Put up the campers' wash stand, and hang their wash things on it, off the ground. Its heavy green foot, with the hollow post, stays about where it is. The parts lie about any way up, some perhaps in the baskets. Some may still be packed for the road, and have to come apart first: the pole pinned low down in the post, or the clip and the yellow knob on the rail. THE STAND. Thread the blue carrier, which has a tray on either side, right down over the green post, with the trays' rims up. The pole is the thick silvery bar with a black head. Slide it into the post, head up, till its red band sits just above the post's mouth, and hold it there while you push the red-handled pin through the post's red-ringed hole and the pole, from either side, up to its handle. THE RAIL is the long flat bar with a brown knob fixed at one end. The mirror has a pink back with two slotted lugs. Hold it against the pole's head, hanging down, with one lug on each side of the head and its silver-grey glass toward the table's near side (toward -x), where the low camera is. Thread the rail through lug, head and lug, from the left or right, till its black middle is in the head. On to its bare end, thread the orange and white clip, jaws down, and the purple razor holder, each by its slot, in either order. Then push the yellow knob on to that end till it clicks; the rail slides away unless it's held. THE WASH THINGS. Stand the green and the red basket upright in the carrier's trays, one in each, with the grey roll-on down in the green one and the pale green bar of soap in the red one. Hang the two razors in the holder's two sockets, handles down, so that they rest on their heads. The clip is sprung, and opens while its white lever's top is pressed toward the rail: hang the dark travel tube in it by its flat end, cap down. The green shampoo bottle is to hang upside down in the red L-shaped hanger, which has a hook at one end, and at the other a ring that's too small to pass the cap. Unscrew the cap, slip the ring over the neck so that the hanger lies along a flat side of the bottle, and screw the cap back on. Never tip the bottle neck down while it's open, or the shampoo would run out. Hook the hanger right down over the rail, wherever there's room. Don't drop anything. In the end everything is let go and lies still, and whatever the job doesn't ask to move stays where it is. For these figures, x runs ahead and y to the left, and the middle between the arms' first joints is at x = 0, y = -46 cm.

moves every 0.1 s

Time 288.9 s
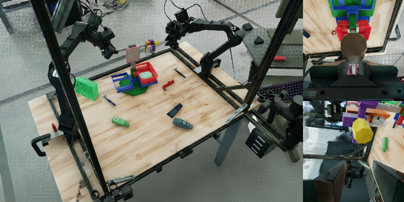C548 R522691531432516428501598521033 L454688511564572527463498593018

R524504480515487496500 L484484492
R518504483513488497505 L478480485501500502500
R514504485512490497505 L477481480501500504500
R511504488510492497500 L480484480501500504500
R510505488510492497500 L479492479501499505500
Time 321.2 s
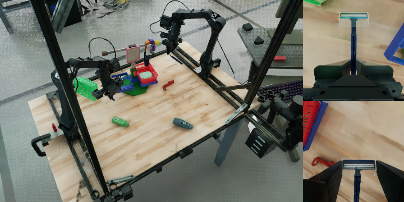C548 R530727560478593471548536580041 L441748478508599491572500569008

R485474501502488517490
R485474501502488517490
R485473500502488517490
R486472500501488517490
R486472500501488517490
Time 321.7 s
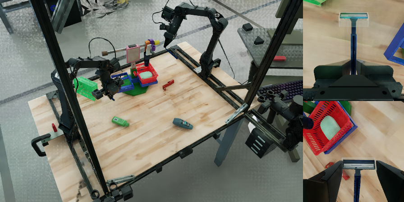C548 R522714561458584467519544588041 L441748478508599491572500569008

R486471500501488517490
R485470499502488517490
R485471498501488517490
R486471498501488517490
R487471498501488517490
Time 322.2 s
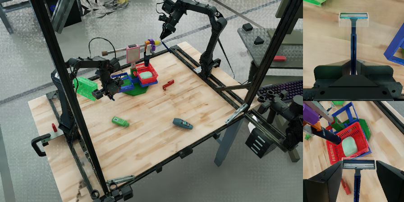C548 R514700561442570458487544589041 L441748478508599491572500569008

R486470497502488517490
R486470497501488516490
R487470496501488517490
R488469495501488517490
R488469494502488517490
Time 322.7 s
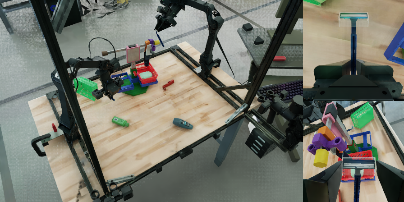C548 R506685559434552446458534584041 L441748478508599491572500569008

R488469493502488517490
R488469492501488517490
R488470490501488517490
R489470489501488517490
R490470487501488517490
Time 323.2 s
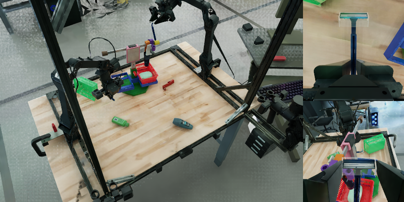C548 R500671555433535434436518575041 L441748478508599491572500569008

R491470486501488517490
R492472483501488516490
R493473481501488516490
R496483483501492512490
R500493485501495507490
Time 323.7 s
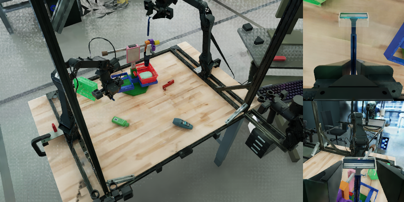C548 R496657546440519422420496560041 L441748478508599491572500569008

R500499489500497503490
R501499491
R501500493
R502501494
R502502495
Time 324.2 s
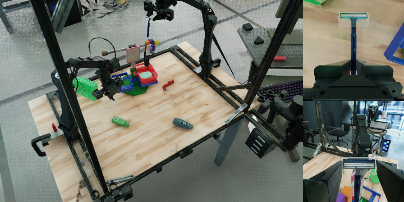C548 R496657542441517421419494559041 L441748478508599491572500569008

R501502496
R501503495
R502503495
R501502496
hold
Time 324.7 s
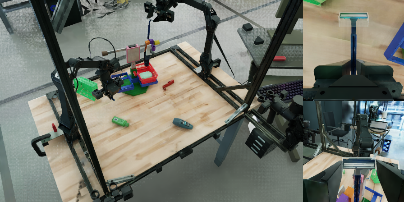C548 R497658540441517421419494559041 L441748478508599491572500569008

hold
hold
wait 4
R500501502
R500503503
R500503504500499499490
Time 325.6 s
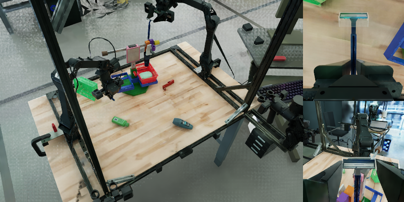C548 R497659541441518421419495559041 L441748478508599491572500569008

R499503504500499498490
R499502503
hold
R500502500
R500505500
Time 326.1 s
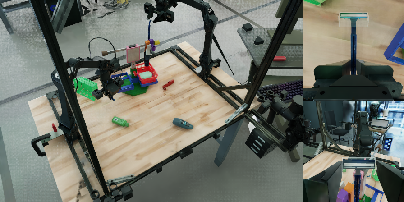C548 R497660541442519421419496558041 L441748478508599491572500569008

R499508500
R499510500
R500510500
R499510500
R500505499
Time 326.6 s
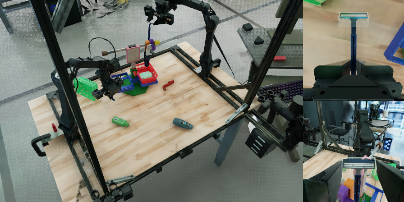C548 R497664541442518421419496558041 L441748478508599491572500569008

R499507500
R499506500
R500506500
R500504500
R500504500
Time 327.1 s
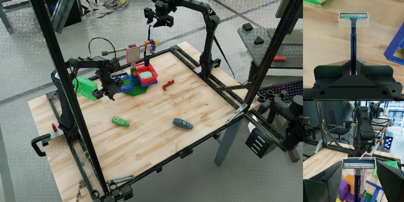C548 R497667541442519421419497558041 L441748478508599491572500569008

R499505500
R499504500
R500503500
hold
hold
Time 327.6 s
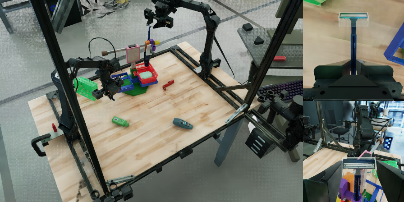C548 R497668541442519421419496558041 L441748478508599491572500569008

hold
hold
R499511500
R497522501
R498518500
R499514499
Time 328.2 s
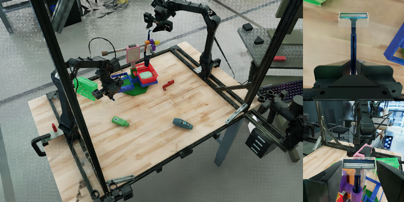C548 R496675541442519421419496558041 L441748478508599491572500569008

R499514499
R499516500
R499512500
R499510500
R499507500
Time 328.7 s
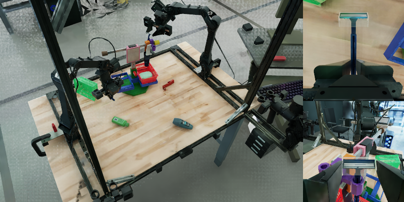C548 R496681541442519421419496558041 L441748478508599491572500569008

R500505500
R500505500
R500505500
R500505500
R499505500
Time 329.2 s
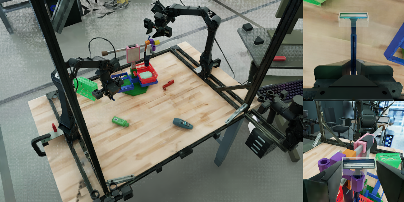C548 R496683541442519421419497558041 L441748478508599491572500569008

R499505499
R500503500
hold
hold
hold
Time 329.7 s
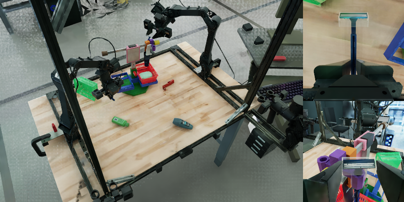C548 R496685541442519421419497558041 L441748478508599491572500569008

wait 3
R500500500500500500514 L505496495504502497493
R500500500500500500512 L510492490508506494493
R506497508500500500510 L515490486512508491493
R513493516 L518488485513510490493
R514481509497503500500 L517487486514510490493
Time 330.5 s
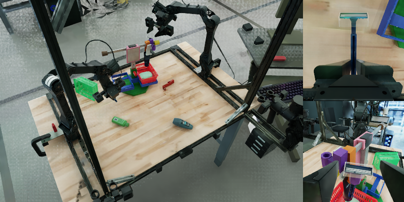C548 R499682545441518421419496559052 L447743473521598506578479559008

R512470499494506500500 L517486487514510489493
R506478496495504499500 L511492492508507493493
R503481490495504498500 L508493495506505495493
R503476484494507499500 L509492495508506495493
R503468481492509499500 L511490494510507493493
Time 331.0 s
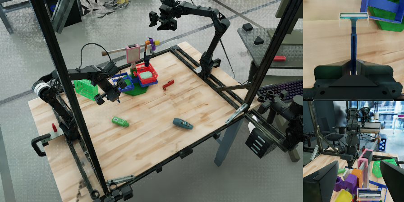C548 R502669540434511426426503567052 L453739469534592518581461544008

R505470479491509499505 L511489494510508493493
R506473476490510499505 L510489495510508493493
R505477479491509500500 L509490495509507494493
R506480478489511499500 L511489496510508492493
R508483473487512499500 L513487496512510491493
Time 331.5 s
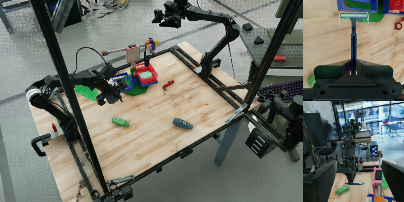C548 R505657528422502437438516577056 L458733467549583528579444525008

R505490481491508499500 L508491498508507494493
R504496482491509499505 L508490498509507494493
R505499475488511499505 L511486499511509492493
R503505470485514498505 L513483499514511490493
R500512473485515498500 L513483500514512491493
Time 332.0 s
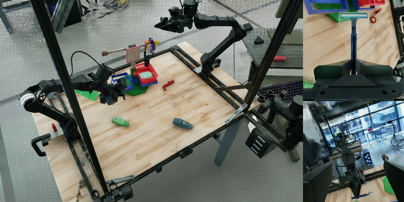C548 R507657515411493454454533583062 L464727467565568533573431500008

R496520472486513498500 L511485501513511491493
R493522474487512498500 L510485502512511491493
R493517483491509499500 L507490502508508494493
R491519485492508499500 L506491503508507496493
R487524482491508499500 L506490503509508495493
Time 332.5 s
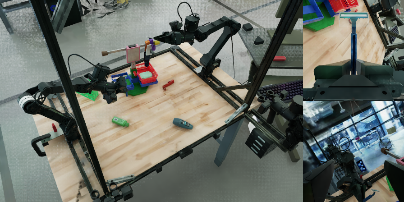C548 R504666504405488472470547583062 L468721469578554533562425477008

R487525481490509498500 L507489503509508494493
R485525483491508498500 L506490504508508494493
R482525483492508499500 L506491504508508494493
R480527483492508499500 L506489504508509494493
R489516490495505499500 L504494502505506497493
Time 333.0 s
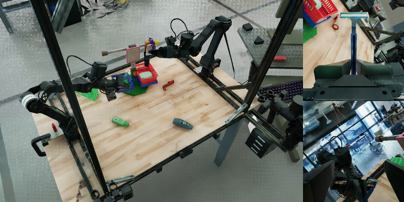C548 R496679496401488488483559579062 L471716471587541528549424458008

R487516492496504499500 L504494503505505497493
R481520487494505500500 L505492504507507495493
R479524486494506500500 L505491505508508494493
R487515491495504500500 L503494503505506496493
R488512493497503499500 L504494502505506497493
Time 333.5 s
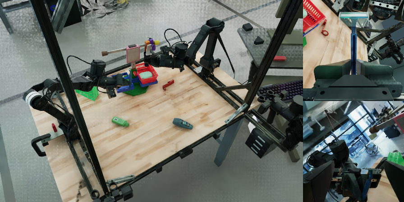C548 R489688491401488497489565575062 L473712473592532522538425446008

R487512493497503499500 L504493503505507496493
R488512493497503499500 L504494503506507496493
R490510494497502500500 L504495502504506496493
R493507496 L502496502503504498493
R497502497 L503495502504506497493
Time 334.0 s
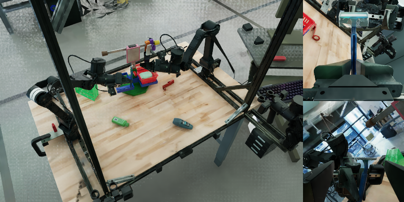C548 R484693488401488501493568573062 L475709475596524514528427437008

L504495502505507496493
L505495500505508495493
L504495500504507496493
L502497501503504498493
L502498499502505498493
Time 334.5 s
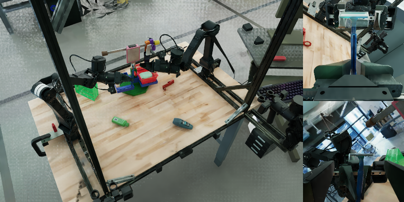C548 R484693488401488501493568573062 L477707475598517505516430430008

L503497499503506496493
L504496498503507496493
L503498499502504497493
hold
hold
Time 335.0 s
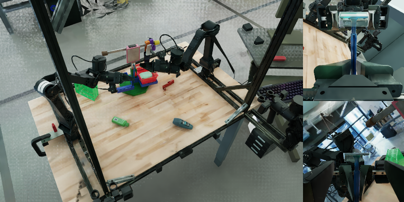C548 R484693488401488501493568573062 L478706475599512499508433426008

hold
hold
R495500500
R490498499
R488497500500501499500
R489498500
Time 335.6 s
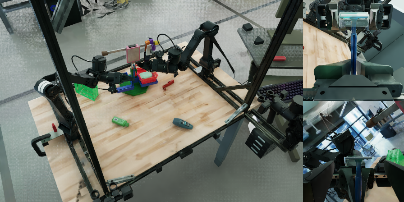C548 R480693488401489502494568573062 L478706475599512499508432427008

R491499500
R493499500
R495498500
R496499500
R496499500
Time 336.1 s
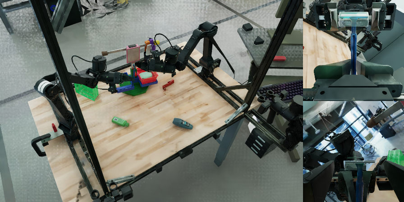C548 R477692488401489502494568573062 L478706475599512499508432427008

R495499501
R495499500
R496499500
R498500500500500500460
R500500500500500500460
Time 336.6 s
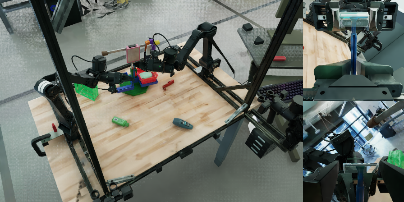C548 R475692488401490502494568573046 L478706475599512499507432427008

R500500500500500500460
R500500500500499500460
R501500500500500500460
R501500499500500500460
hold
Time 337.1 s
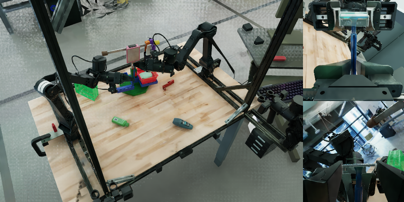C548 R476692488401490502494568573041 L479706474599512498507432427008

hold
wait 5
L500500500500500500515
L499500501500500500515
L500499500500500500512
hold
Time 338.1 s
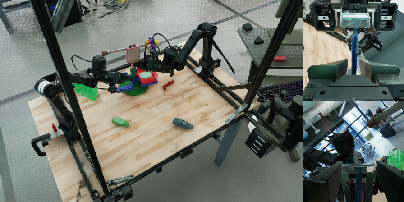C548 R476692488401490502494568573041 L478706475599512499508432427022

hold
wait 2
L491499499
L484498500
L482499500
L490500499
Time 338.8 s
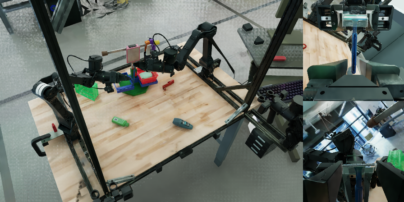C548 R476692488401490502494568573041 L473705475599512499508432427022

L492500499
L492500499
L491500500
L493500500
L494500499
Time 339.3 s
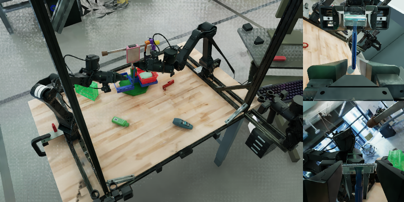C548 R476692488401490502494568573041 L470705475599512499508432427022

L495500500
L495500499
L495500499
L496500500
L498500500
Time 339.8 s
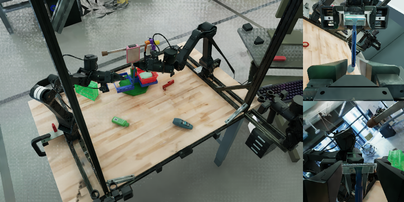C548 R476692488401490502494568573041 L467705475599512499508432427022

hold
hold
hold
R503487505502502499490 L496503501496498501500
R506473510504504498490 L493506502492495502500
R508464512505505497490 L491508502489494502500
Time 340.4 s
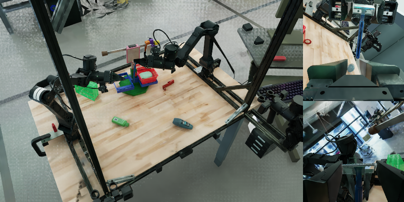C548 R477686490400491504498566575041 L466706475599514502511427432022

R509465513506506497490 L491507502488493502500
R509467512506505497490 L491507501488494501500
R509467514506506497490 L491507502489493501500
R510467514506507496490 L491508503488493501500
R510468514506507496490 L492507502489493501500
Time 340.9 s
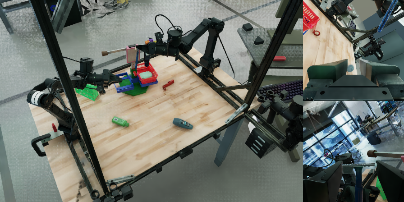C548 R481669497401496514509557582041 L461709476598517511520416450022

R511469516507507496490 L492508502488493501500
R512470518508508496490 L491508502488493501500
R513471517508508496490 L492507502489494501500
R514473520508509495490 L491508502488493501500
R515474522510510494490 L490509502487491500500
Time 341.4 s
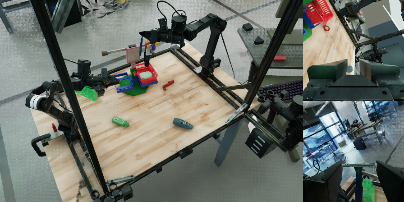C548 R487654506404501527524544587041 L457713477596522519526408470022

R511482517508507496490 L492508502490493500500
R513488518508508496490 L492508501489493500500
R516490522510510494490 L490510502486491500500
R518496526512513493490 L488512502483489499505
R518502527513513493490 L487512502483489499505
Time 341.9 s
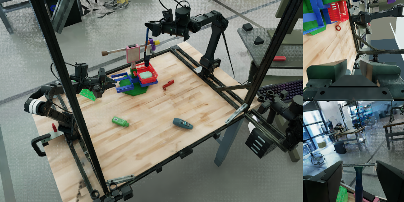C548 R494648516409503541541527587041 L453717477593526527528404494023

R517512524512512493490 L488510502485490499500
R515516521510510494490 L490510502487491499500
R511517516508508495490 L493508501490492499500
R508513512506506497490 L494506501492493499500
R507511510504505498490 L494506501493495500500
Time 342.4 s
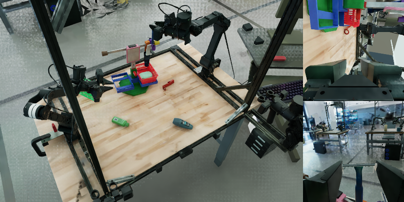C548 R501655526417502556556507582041 L448721478588531535526405519026

R506510508503503498490 L494506501493496500500
R504508506503502498490 L496504501495496499500
R503506505502502499490 L497503500496496499500
R503504504502502499490 L497503500496497500500
R502503502 L499501500
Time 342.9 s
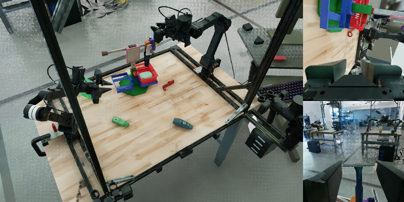C548 R503658528420502559559503580041 L446723478586534538524407528026

L498501500497498499500
L497503500496497499500
L496505500495496499500
L496504501496496499500
L497503501497497500500
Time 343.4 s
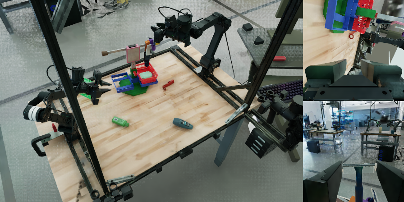C548 R503658528420502560560503580041 L445724478585535540521409535026

hold
hold
hold
hold
R499500503498501500490
R498499506496503499490
